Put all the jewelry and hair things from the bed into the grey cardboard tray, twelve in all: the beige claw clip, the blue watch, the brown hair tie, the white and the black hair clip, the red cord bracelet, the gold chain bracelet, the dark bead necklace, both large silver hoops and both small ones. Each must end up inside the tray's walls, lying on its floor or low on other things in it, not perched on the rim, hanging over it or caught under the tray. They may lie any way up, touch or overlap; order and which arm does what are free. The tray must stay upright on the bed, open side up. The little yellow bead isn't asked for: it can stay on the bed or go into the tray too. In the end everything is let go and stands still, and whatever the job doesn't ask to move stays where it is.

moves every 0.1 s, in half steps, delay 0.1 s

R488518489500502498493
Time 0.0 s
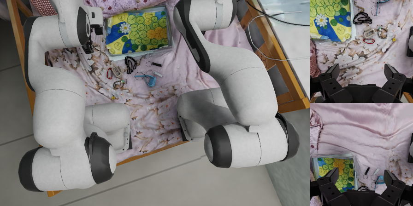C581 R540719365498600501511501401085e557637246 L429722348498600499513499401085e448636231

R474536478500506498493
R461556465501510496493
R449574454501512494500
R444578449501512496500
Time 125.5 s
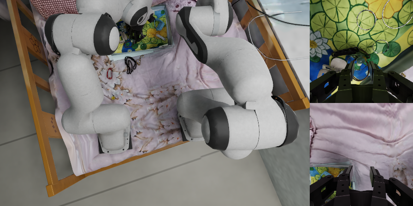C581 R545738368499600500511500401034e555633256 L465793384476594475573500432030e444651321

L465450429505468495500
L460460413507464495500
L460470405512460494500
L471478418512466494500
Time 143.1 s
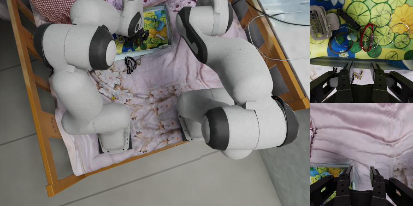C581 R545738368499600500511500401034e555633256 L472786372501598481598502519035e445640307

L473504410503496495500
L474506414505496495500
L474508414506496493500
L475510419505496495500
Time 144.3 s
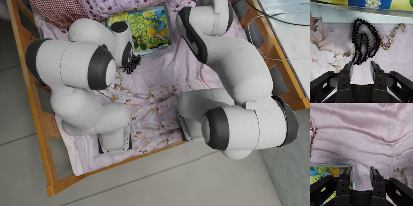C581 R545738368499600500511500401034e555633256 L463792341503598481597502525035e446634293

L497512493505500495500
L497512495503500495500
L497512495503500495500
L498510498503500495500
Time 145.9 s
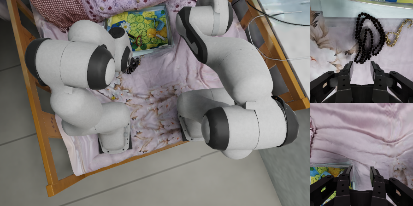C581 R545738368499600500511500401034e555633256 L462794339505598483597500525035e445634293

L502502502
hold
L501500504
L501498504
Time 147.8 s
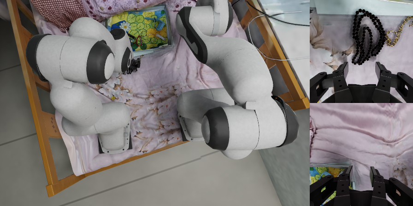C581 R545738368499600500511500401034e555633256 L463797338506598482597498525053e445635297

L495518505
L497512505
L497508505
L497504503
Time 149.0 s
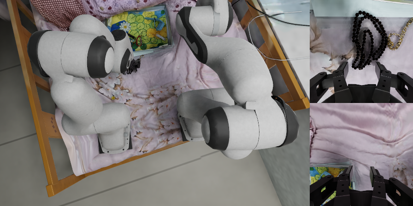C581 R545738368499600500511500401034e555633256 L462799339505598483597499524052e444637301

L498500500500500500460
L498500500500500500463
L498500500500500500464
L498500498500500500464
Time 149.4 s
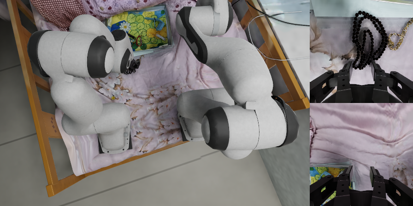C581 R545738368499600500511500401034e555633256 L462799339505598483597499525036e444637301

L498500498500500500464
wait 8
L499476494
L501452488
L503408486500496500490
L505366487500492502490
L511344515503490503490
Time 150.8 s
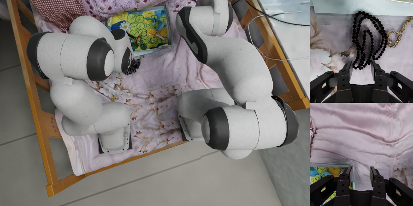C581 R545738368499600500511500401034e555633256 L463796338507598481596499527036e445635296

L516340540507490504490
L525376563507492504490
L538418578504490501490
L547454582498490498490
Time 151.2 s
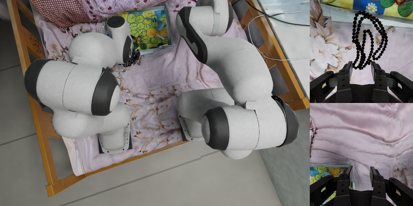C581 R545738368499600500511500401034e555633256 L464778344505599485595500532036e449630277

L549488585495490497490
L548508589493490496490
L549522591493490496490
L553532592493490496490
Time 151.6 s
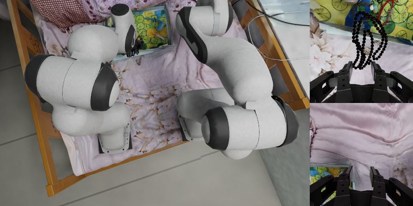C581 R545738368499600500511500401034e555633256 L469774356505599487593500537036e449631282

L552536596493492496490
L552538596495492495490
L550542597497490495490
L547546594497490497490
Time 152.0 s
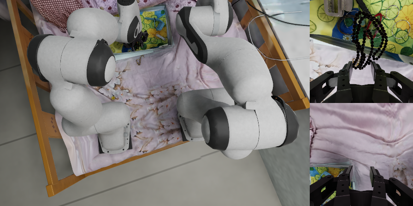C581 R545738368499600500511500401034e555633256 L474780368507599485591500541036e445636298

L544544588498492498490
L540534568498494498490
L535532555
L529528543
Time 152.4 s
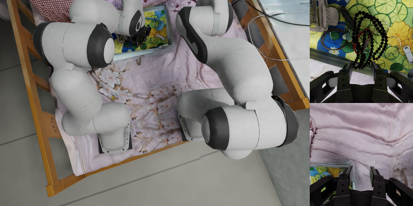C581 R545738368499600500511500401034e555633256 L478787378508598485589499546036e443642310

L524524538500498500490
L523520534
L522516531
L522510530502498500490
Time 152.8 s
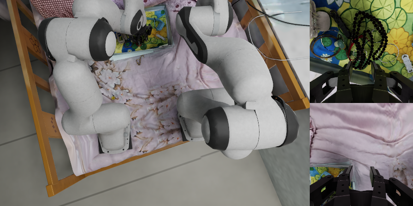C581 R545738368499600500511500401034e555633256 L479792382509598484588499547036e443647316

L521508527
L521506527
L521504527
L521504527
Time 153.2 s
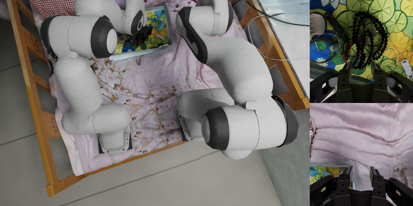C581 R545738368499600500511500401034e555633256 L480795383509598484588499548036e444649319

L519498523
L518494520
L516490518
L515488518
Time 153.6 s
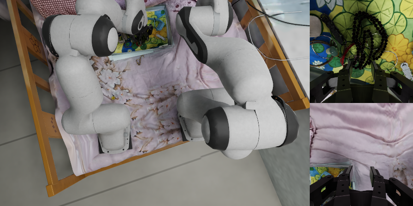C581 R545738368499600500511500401034e555633256 L481797384509598484588499548036e444650320

L515488516
L513490513
L510494508
L503496503
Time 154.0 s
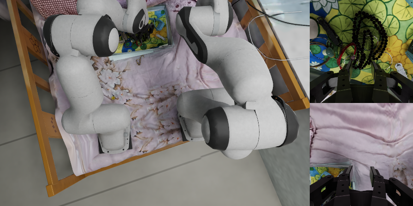C581 R545738368499600500511500401034e555633256 L482796386509599486588499548036e445651320

hold
L495500497
L497500497
hold
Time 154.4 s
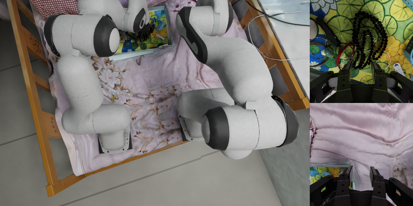C581 R545738368499600500511500401034e555633256 L483796387509599485588499548036e445651321

hold
hold
hold
L500500498500498500514
L500498498500498500511
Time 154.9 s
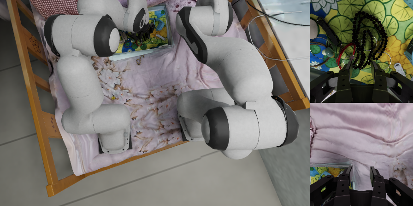C581 R545738368499600500511500401034e555633256 L482796387509598485588499548036e445651321

L500496498500498500511
L500494498500500500507
L499472494
L498448489502502500500
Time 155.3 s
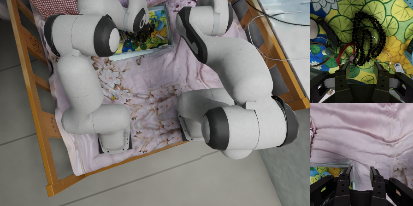C581 R545738368499600500511500401034e555633256 L482796387509598485588500548047e445650320

L487426456505510503500
L478406423511518505500
L468412395513522505500
L458428374513522505500
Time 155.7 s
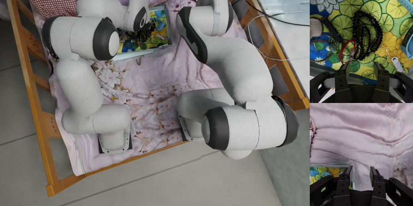C581 R545738368499600500511500401034e555633256 L482789384507599486590500544047e446646315

L454446375515520505500
L453476379516518503500
L458498386516518502500
L461512397515516499500
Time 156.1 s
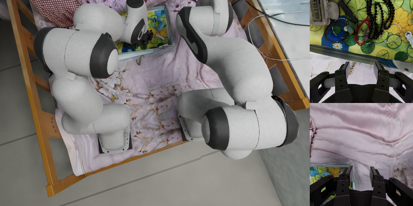C581 R545738368499600500511500401034e555633256 L478784370502600491594501534047e447637302

L468510421513512499500
L475516445510510500500
L481520467510510500500
L482524478510510500500
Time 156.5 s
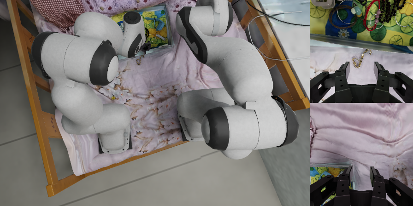C581 R545738368499600500511500401034e555633256 L475788360501600494596500528047e447635297

L484526482508506500500
L487530483506502499500
L493530484
L497530485504502499500
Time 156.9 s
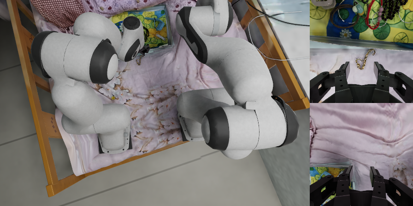C581 R545738368499600500511500401034e555633256 L473790358500600497597501524047e447636299

L499528485
L499528485
L497524487505500497500
L498518489
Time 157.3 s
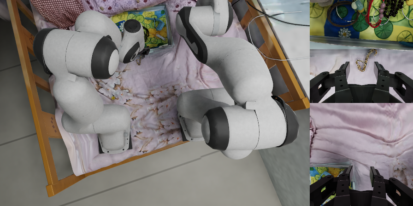C581 R545738368499600500511500401034e555633256 L473794358499600498597501522047e447637302

L498512489
L498508489
L498504489
L498504489
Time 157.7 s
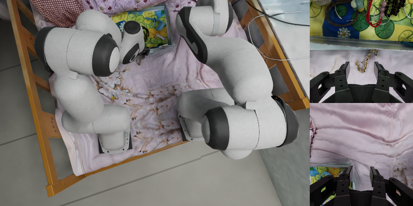C581 R545738368499600500511500401034e555633256 L473795357500600498598501522047e447638303

L498504489
L498502491
L499500496
hold
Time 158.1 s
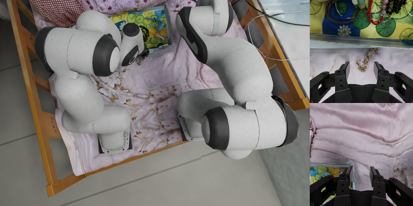C581 R545738368499600500511500401034e555633256 L473796356501600500597499523047e447638303

hold
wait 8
L500504498500494500495
L501510496500488502495
L503514495500484502500
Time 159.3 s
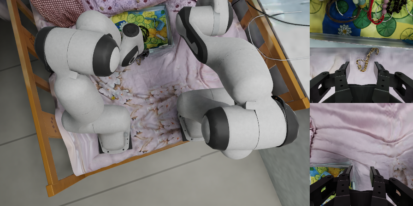C581 R545738368499600500511500401034e555633256 L473796356501600500597499524045e448638303

L503514495500486500500
L505518495500492500500
L503524497
L501526494
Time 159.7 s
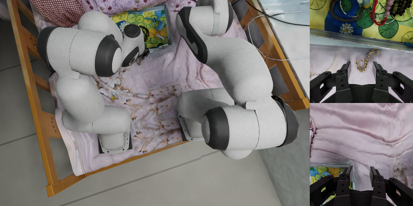C581 R545738368499600500511500401034e555633256 L473796356500600501595500530042e449638303

L501528494
L501524496
L501520496
L502516498
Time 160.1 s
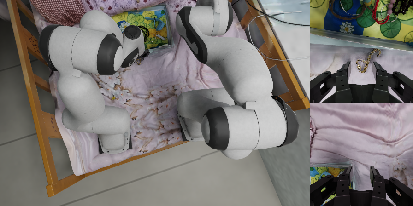C581 R545738368499600500511500401034e555633256 L473798355499600501595500531042e450639305

L502514498
L504514501
L502514500
L502514500
L502510500
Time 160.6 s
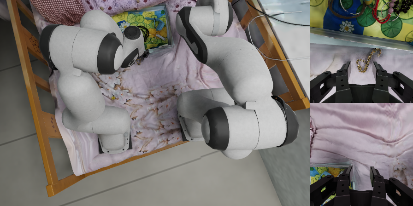C581 R545738368499600500511500401034e555633256 L473799355500600500595500531042e450640305

L503506503
L503502505
L503500507
L501498504
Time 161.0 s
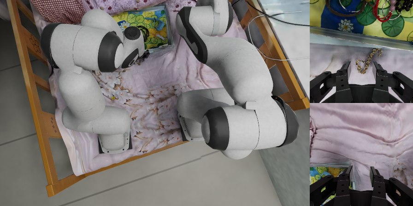C581 R545738368499600500511500401034e555633256 L473800355500600500595500531042e450641307

hold
hold
hold
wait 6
L498498498500500500460
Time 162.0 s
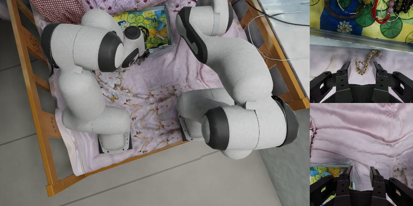C581 R545738368499600500511500401034e555633256 L474800356500600500595500531042e450641307

L498498498500500500460
L498498498500500500460
L498498498500500500473
L498498498500500500475
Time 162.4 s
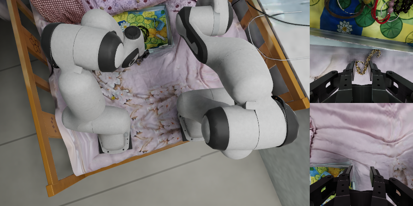C581 R545738368499600500511500401034e555633256 L474800356500600500595500531025e450641307

L498498498500500500475
L498498498500500500475
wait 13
L500474492
L501448486
L505406487
L510370494
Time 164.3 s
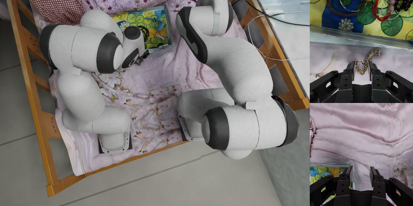C581 R545738368499600500511500401034e555633256 L474798354500600499595500532025e449639304

L519366533
L528376568
L538424588
L547468601
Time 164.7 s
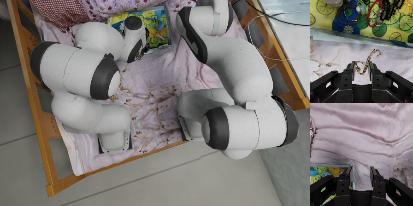C581 R545738368499600500511500401034e555633256 L475780358499600501595501531025e449632288

L555506602497502495490
L555538600495502495490
L555562600493500494490
L552572598493498494490
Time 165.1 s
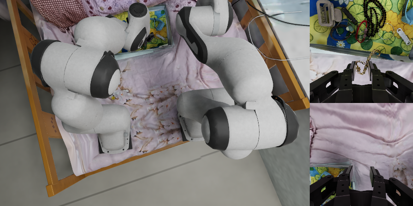C581 R545738368499600500511500401034e555633256 L480776370498600503595501530025e449633291

L544566579493498496490
L539566566
L533560553
L529554545
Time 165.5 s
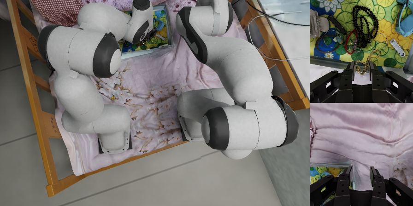C581 R545738368499600500511500401034e555633256 L484783379500600500595500531025e449639304

L528548541
L526544539
L525540536
L523538534
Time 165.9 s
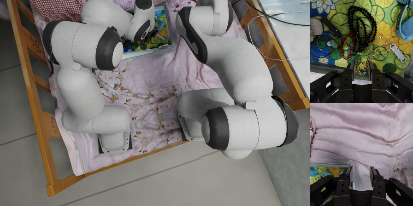C581 R545738368499600500511500401034e555633256 L485788381499600499595501531025e449642310

L523538534
L523538534
L523536534
L524532532
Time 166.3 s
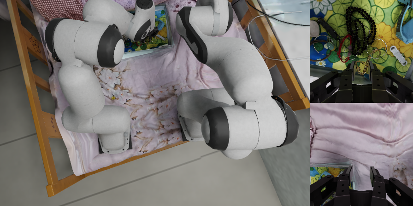C581 R545738368499600500511500401034e555633256 L485790382499600498595501531025e450644312

L522528530
L521524527
L521522527
L521520527
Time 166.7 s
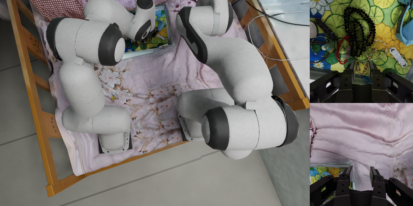C581 R545738368499600500511500401034e555633256 L486792383499600498595501531025e450645314

L518520522
L513516515
L506510508
hold
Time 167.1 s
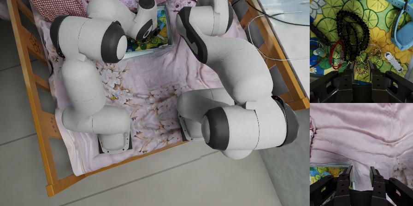C581 R545738368499600500511500401034e555633256 L488794386500600499595500531025e451648317

L498496500
L496492499
L497492497
L497492497
L497492495
L497492495
L497492495
L497492495
L497492495
L497494495
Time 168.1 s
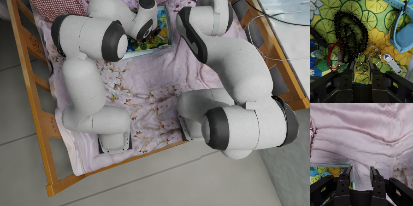C581 R545738368499600500511500401034e555633256 L488795387500600500595500531025e451648318

L497496493
L497498493
L498500491
L497500493
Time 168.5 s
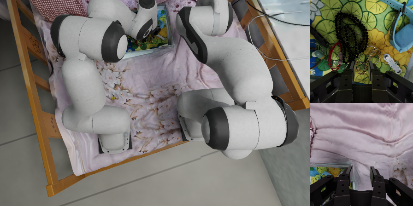C581 R545738368499600500511500401034e555633256 L488794387500600500595500531025e451648317

hold
hold
hold
hold
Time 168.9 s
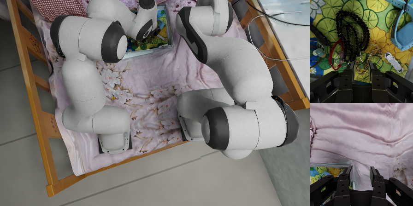C581 R545738368499600500511500401034e555633256 L488794386500600500595500531025e451648317

L500500502500500500540
L500498502500500500540
L500496502500500500540
L500494502500500500540
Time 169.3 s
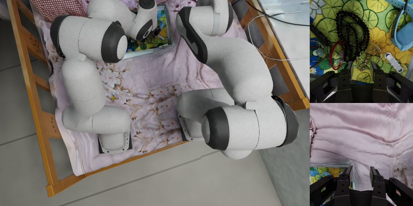C581 R545738368499600500511500401034e555633256 L488794386500600500595500531039e451648316

L500474500500500500540
L500456498500500500529
L494426482498500500518
L489402467498500500506
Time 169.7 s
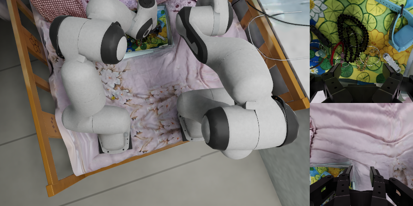C581 R545738368499600500511500401034e555633256 L488791387500600501595500531082e451646314

L480390442
L472386422
L465392408
L461396399
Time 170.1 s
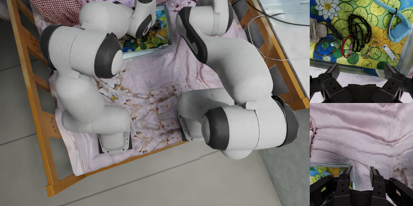C581 R545738368499600500511500401034e555633256 L485776382499600501595500532085e450638301

L467394411
L472388422
L485416449
L496448470
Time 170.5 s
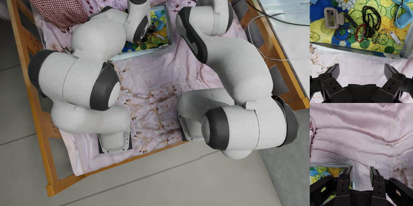C581 R545738368499600500511500401034e555633256 L480761370498600500595501532085e450630280

L506480483499504496500
L512502490495504493500
L514508493495504493500
L511506498495502495500
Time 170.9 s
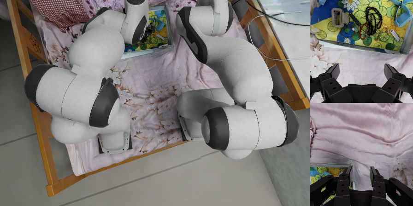C581 R545738368499600500511500401034e555633256 L479756367498600502595501532085e450629272

L508504502
L505502505
L505502507
L505502507
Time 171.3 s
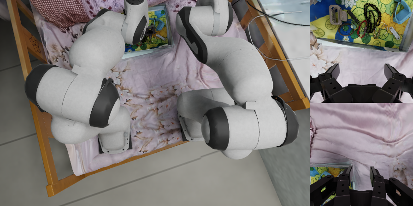C581 R545738368499600500511500401034e555633256 L479756366500600500595500531085e450629272

L505502507
L505502507
L505500505
L503500505
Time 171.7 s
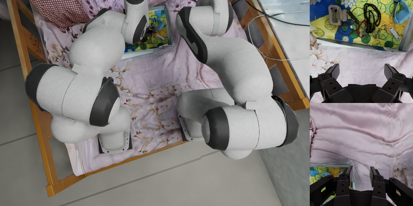C581 R545738368499600500511500401034e555633256 L480757367500600500595500531085e450629272

hold
hold
hold
hold
